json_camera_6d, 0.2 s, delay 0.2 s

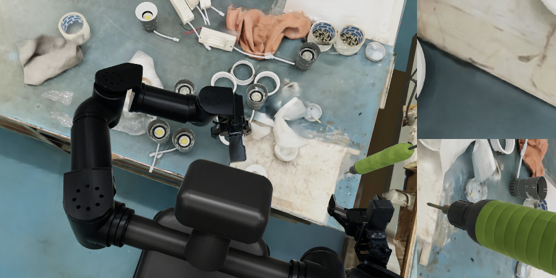R 389 149 1042, 2 -64 77, 100 1 -1, 107. L 72 -17 1264, 0 27 96, -100 9 -3, 86. Camera 1234, 0 -28 -96
{"right": {"position": [0.389, 0.149, 1.042], "rotation": [0.000, -0.768, -0.640, 1.000, 0.012, -0.015], "gripper": 0.107}, "left": {"position": [0.072, -0.017, 1.264], "rotation": [0.096, 0.957, -0.274, -0.995, 0.092, -0.027], "gripper": 0.086}}

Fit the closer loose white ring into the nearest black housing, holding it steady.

{"right": {"position": [0.388, 0.148, 1.042], "rotation": [0.002, -0.766, -0.642, 1.000, 0.014, -0.013], "gripper": 0.093}, "left": {"position": [0.072, -0.013, 1.264], "rotation": [0.091, 0.958, -0.273, -0.996, 0.088, -0.026], "gripper": 0.072}}
